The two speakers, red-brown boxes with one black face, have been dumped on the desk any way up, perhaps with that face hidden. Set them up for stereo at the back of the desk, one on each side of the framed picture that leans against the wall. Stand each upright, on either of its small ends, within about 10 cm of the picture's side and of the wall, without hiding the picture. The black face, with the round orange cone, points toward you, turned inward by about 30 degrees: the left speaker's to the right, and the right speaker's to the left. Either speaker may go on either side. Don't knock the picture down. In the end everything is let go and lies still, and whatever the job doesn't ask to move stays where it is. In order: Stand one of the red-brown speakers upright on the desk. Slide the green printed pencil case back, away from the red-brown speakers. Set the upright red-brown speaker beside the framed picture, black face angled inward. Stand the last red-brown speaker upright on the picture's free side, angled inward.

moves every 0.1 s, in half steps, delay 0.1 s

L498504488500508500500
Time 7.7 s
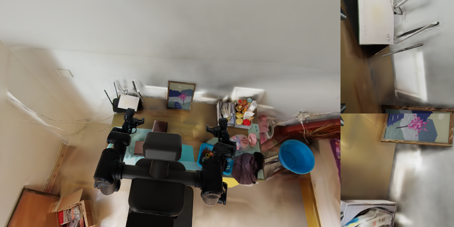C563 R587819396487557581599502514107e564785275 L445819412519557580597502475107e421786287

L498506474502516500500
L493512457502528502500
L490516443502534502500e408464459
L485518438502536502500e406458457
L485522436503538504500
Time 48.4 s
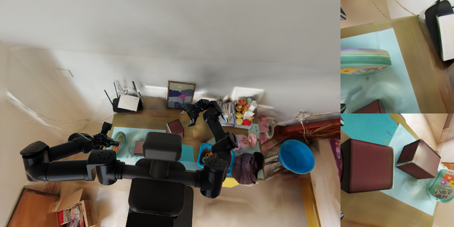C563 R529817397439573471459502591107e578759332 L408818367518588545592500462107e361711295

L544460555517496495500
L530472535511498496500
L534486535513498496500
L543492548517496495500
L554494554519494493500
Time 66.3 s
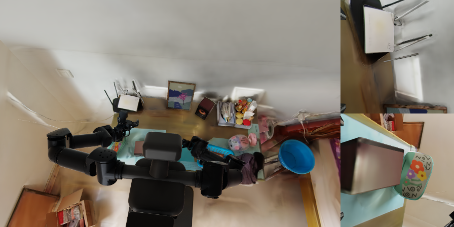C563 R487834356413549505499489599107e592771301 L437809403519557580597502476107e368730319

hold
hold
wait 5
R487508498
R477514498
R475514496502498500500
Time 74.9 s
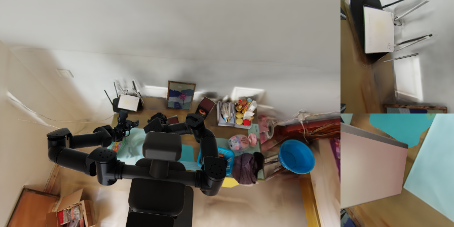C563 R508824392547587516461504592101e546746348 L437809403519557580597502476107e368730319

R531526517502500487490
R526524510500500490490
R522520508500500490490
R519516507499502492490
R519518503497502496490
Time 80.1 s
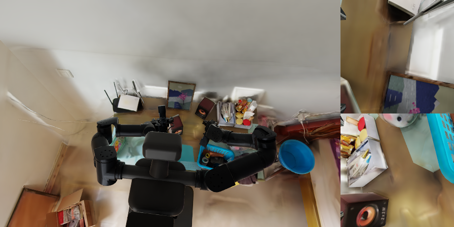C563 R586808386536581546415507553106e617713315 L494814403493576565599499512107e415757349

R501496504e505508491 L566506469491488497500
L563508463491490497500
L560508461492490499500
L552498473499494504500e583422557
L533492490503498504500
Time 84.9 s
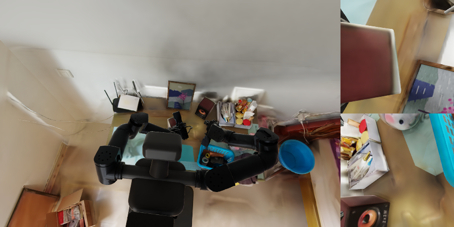C563 R587807386536581546415507553106e618714312 L517833396482583553594499533095e452751356

L500440502
L503446508
L504474511
L501494506
L501496504
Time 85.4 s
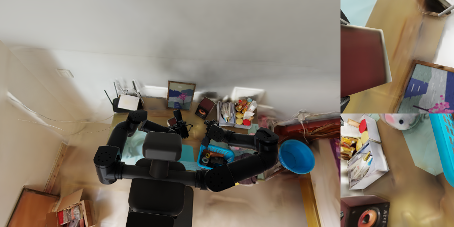C563 R587807386536581546415507553106e618714312 L517826396482583552595500533094e450748358

L501496504
L501496504
L501496504
L501496504
hold
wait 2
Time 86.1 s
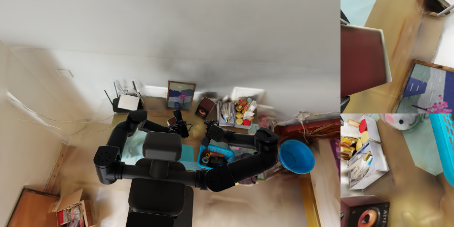C563 R587807386536581546415507553106e618714312 L517825396482583553594499533094e449748359

hold
L482500513
L464500524
L446500540
L442500542
L448498539
L450498539
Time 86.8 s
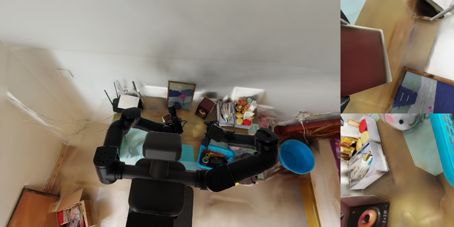C563 R587807386536581546415507553106e618714312 L507825404482583553594499533094e441746361

L449498543
L447500546
L448500549
L448500551
L448498553
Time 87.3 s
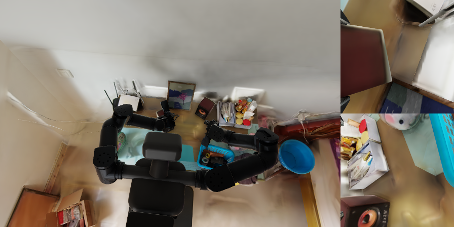C563 R587807386536581546415507553106e618714312 L495826414483583553595499532094e432743362

L452498555500496500490
L455498558
L455498560
L460498564e496502499
L465500567498496500490e508506499
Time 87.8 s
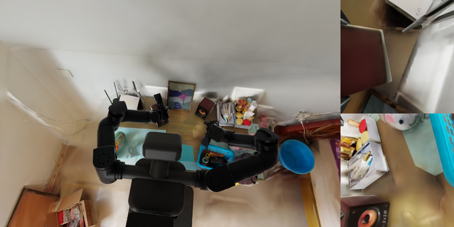C563 R587807386536581546415507553106e618714312 L485825428483583553595499533094e428740363

L468504564
L481512554
L491514542
L495522529
L502530514
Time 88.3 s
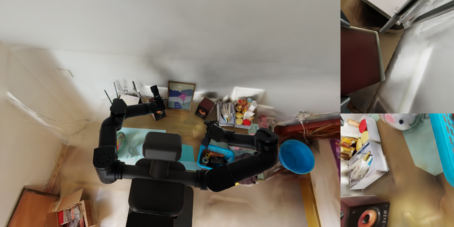C563 R587807386536581546415507553106e618714312 L478824444480582553593499536094e432740363

L513534502496504499490
L500500500500500500490
L500500500500500500490
L513514494
L501504494
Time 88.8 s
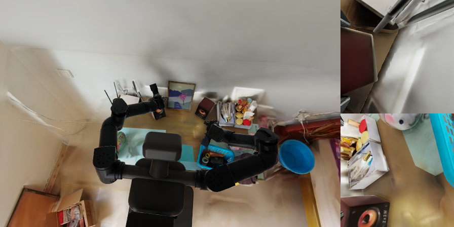C563 R587807386536581546415507553106e618714312 L477823446480582554593499536094e433739363

L501504492
L498504498
L498504498
L498510498
L498514498
L497518496
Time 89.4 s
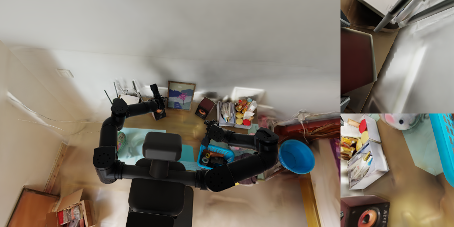C563 R587807386536581546415507553106e618714312 L477824446480582554593499536094e433740363

L500500500500500500490
L500500500
hold
hold
hold
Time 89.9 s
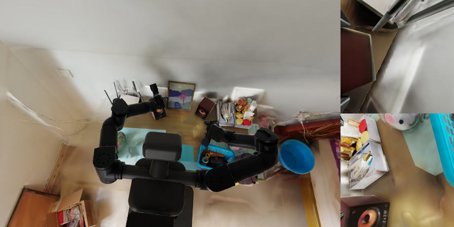C563 R587807386536581546415507553106e618714312 L477824447480581555593499536093e433740363

hold
L500502498500500500514
L500502498500500500514
L500502498500500500513
L502502498500500500505
hold
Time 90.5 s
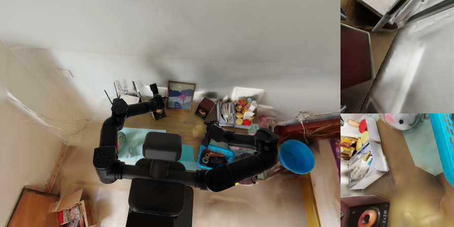C563 R587807386536581546415507553106e618714312 L477824447480581555593499536107e433740363

hold
hold
L504484487
L508466474
L518432460
L524410449
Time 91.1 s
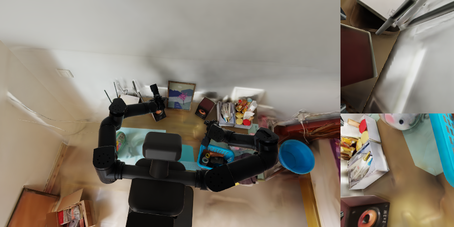C563 R587807386536581546415507553106e618714312 L478820443479582554593500537107e429738364

L529400442
L526400441e458472501
L517438467e475488498
L509478492
hold
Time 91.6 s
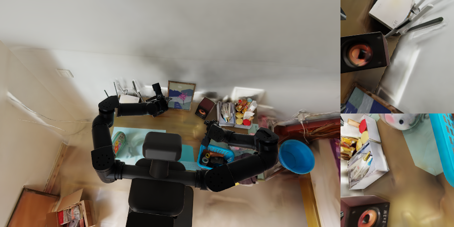C563 R587807386536581546415507553106e618714312 L483800431480581555593498536107e420732364

hold
hold
hold
L490504502497506507500
L484506501496514511500
L476508504495520517500
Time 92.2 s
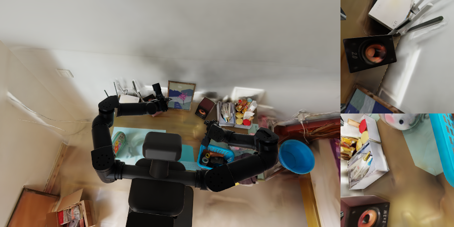C563 R587807386536581546415507553106e618714312 L482801431480582554594501533107e420731364

L470512503492526522500
L470512503490530524500
L468510505492528526500
L473510507492528526500
L476512504492530526500e516468509
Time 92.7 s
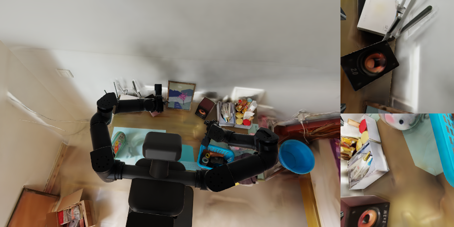C563 R587807386536581546415507553106e618714312 L476805431477582553597522508107e419726365

L478510504492530524500
L476508504492530526500
L479508506492528526500
L483510505492528524500
L485512505492530524500
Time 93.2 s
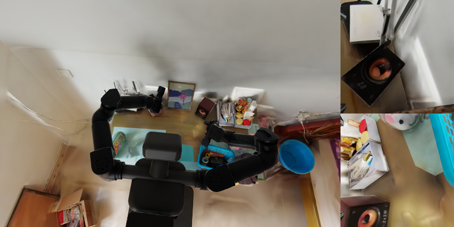C563 R587807386536581546415507553106e618714312 L471808431474581552588542479107e424720367

L484512503490530526500
L488512502490530526500
L490510504492530526500e529502503
L490510502492530524500e527508502
L495516497490528522500
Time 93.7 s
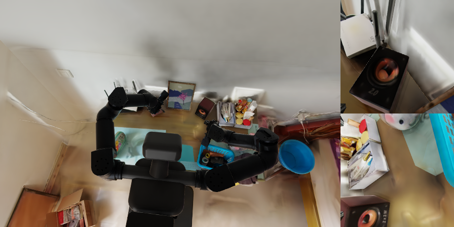C563 R587807386536581546415507553106e618714312 L467812431470579553568557453107e431718368

L498516498490528524500
L496514501492530526500
L496510501492530526500
L498512498490530524500e528512497
L500512500490530524500e526516498
